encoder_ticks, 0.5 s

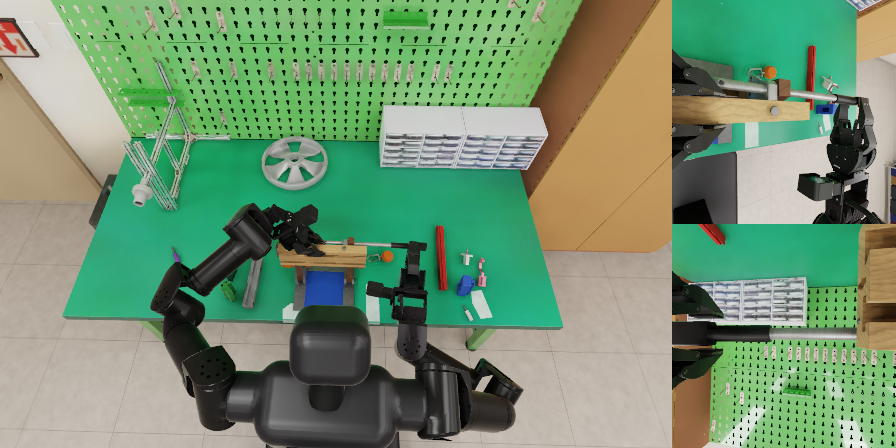R joints -5 -47 50 -132 70 66 15, 494 -242 291, 100 -9 -2, 2 2 100, 33. L joints -58 40 -51 -105 24 54 -67, 479 49 293, -1 -69 -72, -100 0 1, 28. Camera -151 -29 1428, 54 2 -84, 4 -100 0
1992,1518,2614,548,2850,2794,2218,33,1393,2498,1470,849,2320,2663,1286,28

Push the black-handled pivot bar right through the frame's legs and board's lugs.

2030,1462,2561,528,2751,2743,2135,31,1394,2495,1469,851,2323,2656,1281,15
